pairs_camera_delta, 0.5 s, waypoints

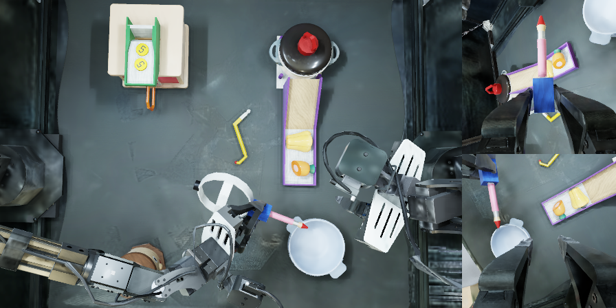R 183 57 592, -40 -1 92, 45 -87 18, 27. L 49 101 659, 73 -39 57, -19 68 71, 22. Camera 854, 1 -6 -100

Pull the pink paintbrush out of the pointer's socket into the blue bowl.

R: position x=-9 y=+0 z=+14 rotation rx=-0.1 ry=-0.5 rz=+0.3 | L: position x=+63 y=-63 z=-7 rotation rx=+22.6 ry=-1.1 rz=+9.4 grip=-22
